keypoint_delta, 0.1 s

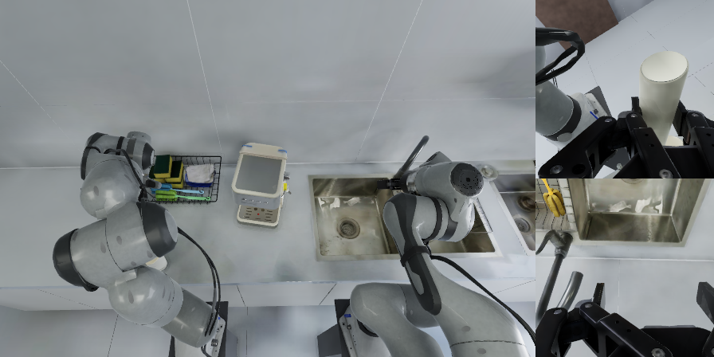R 404 799 491, -1 87 50, -100 1 -3, 88. L -472 904 355, -12 50 -86, -86 38 34, 32. Camera 1194, -1 84 54, 100 1 0

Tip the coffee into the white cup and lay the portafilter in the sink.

L478491485511481489458509510
